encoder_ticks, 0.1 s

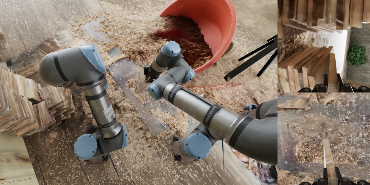R joints -51 -83 -126 -49 103 95, 388 -44 166, 1 31 -95, -81 -56 -19, 15. L joints -73 -126 -125 50 110 257, 631 422 145, 74 59 -34, 20 28 94, 17. Camera -43 -2 949, 41 1 -91, 0 -100 -2
1472,1102,613,1496,3225,3124,15,1222,614,626,2618,3299,4968,17

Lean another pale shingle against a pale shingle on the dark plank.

1472,1102,613,1496,3225,3124,0,1226,651,628,2579,3296,4970,0
